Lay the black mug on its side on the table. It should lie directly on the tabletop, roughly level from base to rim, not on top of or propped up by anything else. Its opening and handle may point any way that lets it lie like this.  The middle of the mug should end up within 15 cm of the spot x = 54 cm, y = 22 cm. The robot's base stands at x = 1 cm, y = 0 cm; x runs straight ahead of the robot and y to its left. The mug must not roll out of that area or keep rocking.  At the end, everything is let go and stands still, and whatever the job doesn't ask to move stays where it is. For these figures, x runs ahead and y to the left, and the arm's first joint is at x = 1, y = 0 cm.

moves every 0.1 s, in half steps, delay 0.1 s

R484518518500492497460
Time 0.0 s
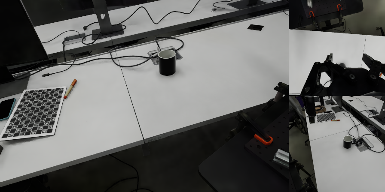C541 R547539389498598481406492468087e607441302

R466536535498484496460
R451550551496478492460
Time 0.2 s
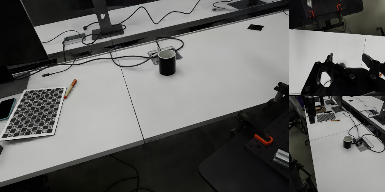C541 R546541389499598481406492466074e606441304

R459542547496480492465
R458544556497478490475
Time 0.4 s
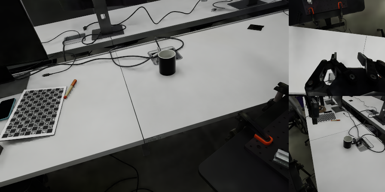C541 R543544391501598481407493463060e604441307

R455546563497476490485
R448548569497472490495
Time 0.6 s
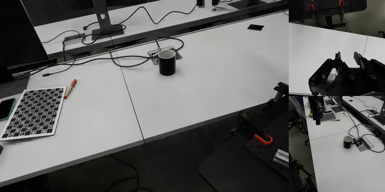C541 R539548395504598480410495458039e598441314

R444554571496468489500
R442560574496468489500
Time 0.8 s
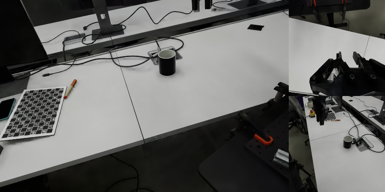C541 R537551398507598479412496453039e595442319

R442562577495466486500
R442564577495466486500
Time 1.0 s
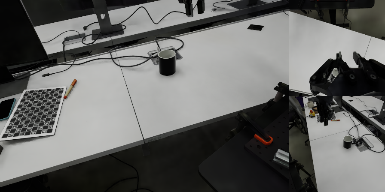C541 R532557403512597479416498445039e589444327

R443564575495464486500
R446562572494464488500
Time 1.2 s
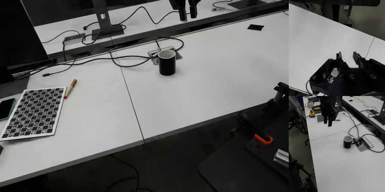C541 R528562407516597480421500438039e583447334

R447562570492462487500
R451560568492462484500
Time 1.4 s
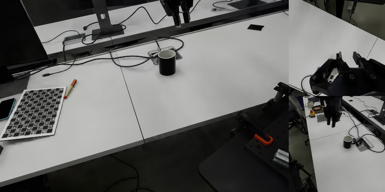C541 R524567412520596480427501432039e578451340

R456554562492464484500
R459556561492462484500
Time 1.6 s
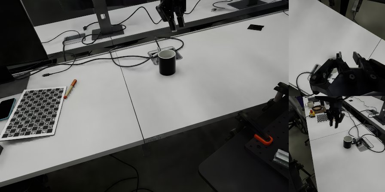C541 R521572416525595481433503425039e574456345

R459558561492460484500
R467546553492466487500
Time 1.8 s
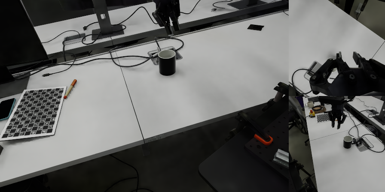C541 R518577419530594483441504419039e569461349

R466552555492464484500
R468556556492460481500
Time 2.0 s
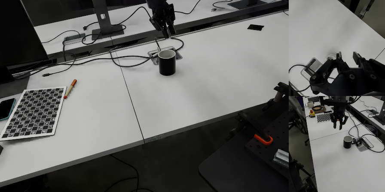C541 R516581422534593484448504415039e565465353

R473540545494468485500
R475546544494464485500
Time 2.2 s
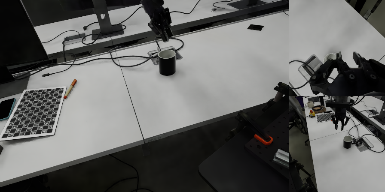C541 R514584424537592486454505411039e563469355

R476550545492460484500
R481554546492454481500
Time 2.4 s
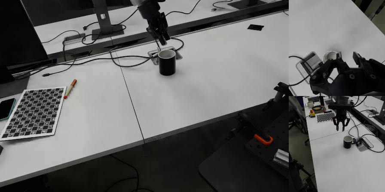C541 R512588427541590488462505408039e559474357

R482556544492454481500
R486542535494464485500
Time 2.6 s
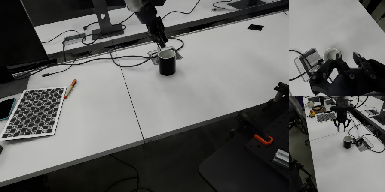C541 R511593429546589492473505404039e556479359

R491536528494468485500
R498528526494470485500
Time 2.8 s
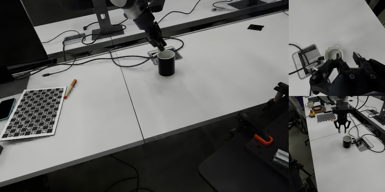C541 R510598431550587495484504401039e553484360

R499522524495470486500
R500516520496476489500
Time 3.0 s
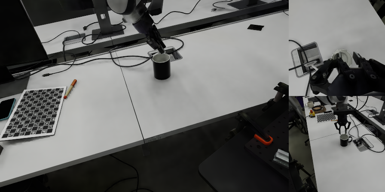C541 R510601433552585498491503400039e552487361

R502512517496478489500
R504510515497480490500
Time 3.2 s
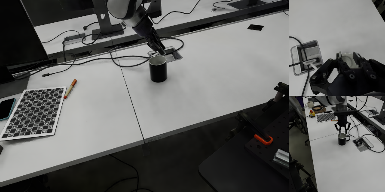C541 R510602433554584500497502400039e551488361

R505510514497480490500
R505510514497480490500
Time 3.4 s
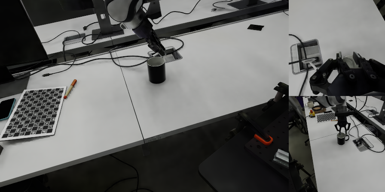C541 R510603433555583501500502400039e550489361

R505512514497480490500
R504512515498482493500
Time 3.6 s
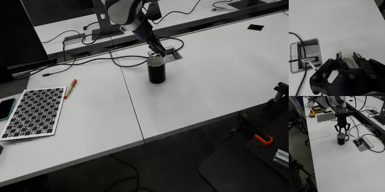C541 R510604433557582503504501400039e550490361

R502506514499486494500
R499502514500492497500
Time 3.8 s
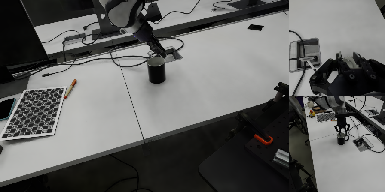C541 R511605433558582504508500400039e549491361

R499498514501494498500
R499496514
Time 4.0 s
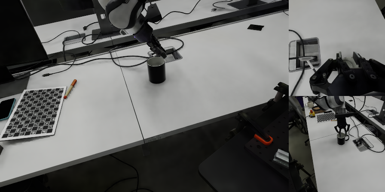C541 R511606433558581505509499400039e549491361

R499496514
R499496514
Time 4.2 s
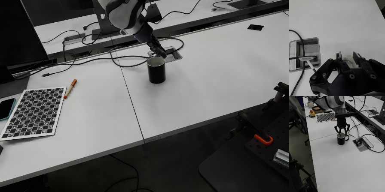C541 R511606434558581505509499400039e549491361

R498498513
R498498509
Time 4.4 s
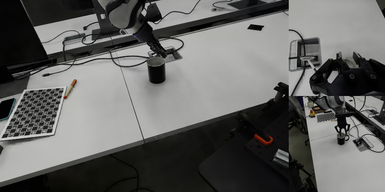C541 R511605435558581506510500401039e549491361

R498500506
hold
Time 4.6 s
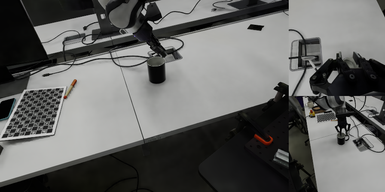C541 R511605435558581506511500401039e549491361

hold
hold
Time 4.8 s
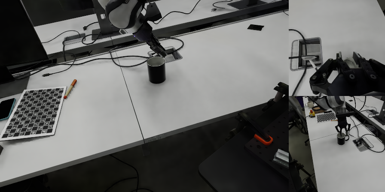C541 R511605435558581506511500401039e549491361

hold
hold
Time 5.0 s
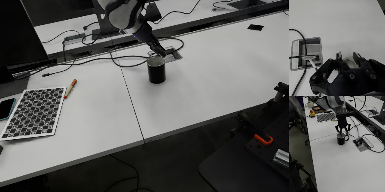C541 R510605435558581507511500401039e549492361

hold
R484500475
R471500456
R463500442
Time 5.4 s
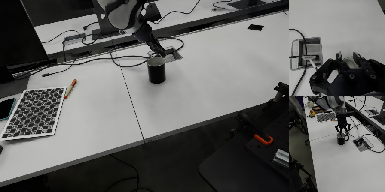C541 R510605435558581507512500401039e548492360

R471500448
R479500449
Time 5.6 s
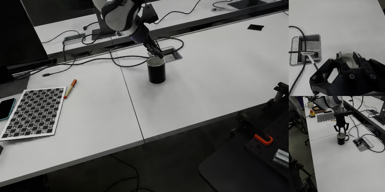C541 R505605431558581509514501401039e547492359

R487500450498506499500
R492498451498508499500
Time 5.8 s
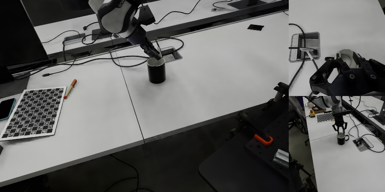C541 R503606429558581510515501401039e546492358

R493498452498508499500
R495498456498508499500
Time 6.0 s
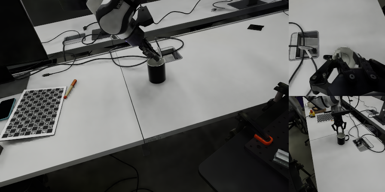C541 R502606428558581510515501401039e545492357

R497496458497508500500
R499496459497508500500
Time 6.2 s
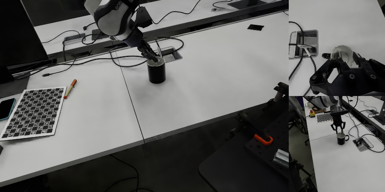C541 R501606426558581510516501401039e545492356

R499496459497508500500
R500494457498508499500
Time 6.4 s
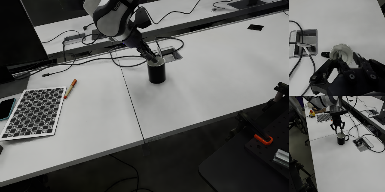C541 R500606425558581510516501401039e545492356

R503494462498510499500
R505492466498510499500
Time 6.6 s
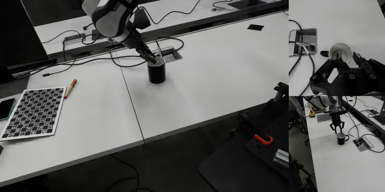C541 R499606424558581510516501401039e544492356

R509492472497510500500
R510494473497510500500
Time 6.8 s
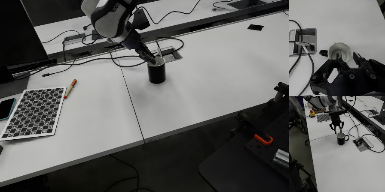C541 R499606424558581511516501401039e544492355

R510494473496510499500
R508492476497508500500
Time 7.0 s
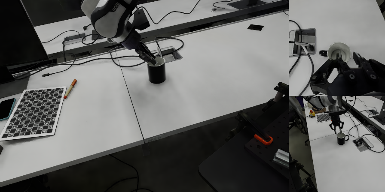C541 R499606423558581510515501401039e544492355

R506492482497506500500
R506492489
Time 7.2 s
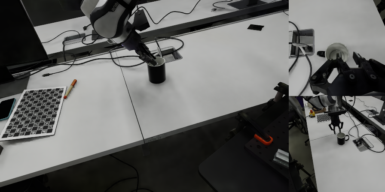C541 R500606421559580508513501401039e544491355

R505494496
R503496500
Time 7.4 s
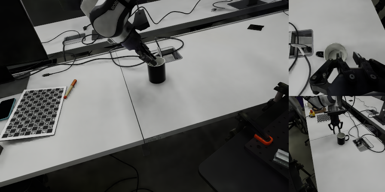C541 R500605421559581507512500401039e545490355

hold
hold
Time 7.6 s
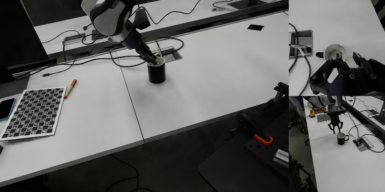C541 R500605421559581507511500401039e545490355

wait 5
R505520506500502500500
R511538508500508500500
R516558509500508500500
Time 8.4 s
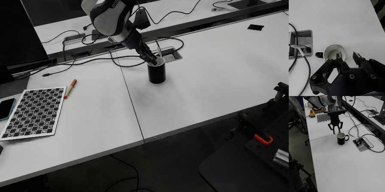C541 R501605420559581506511500401039e545490356

R517568510
R513570512
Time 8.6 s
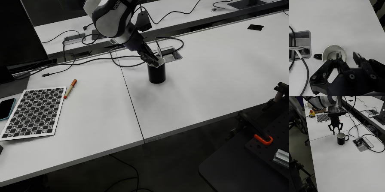C541 R503609420560580504509499400039e545492357

R505556514
R499538514503500502492
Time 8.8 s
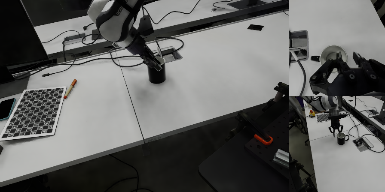C541 R504613420560580503508498400039e545493357

R495522514505498504492
R492514514505498504493
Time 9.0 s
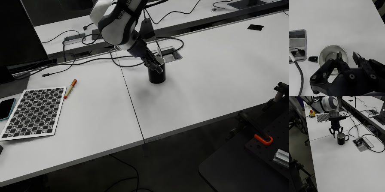C541 R505615420560580503508498400031e545494358

R494512515
R496510512
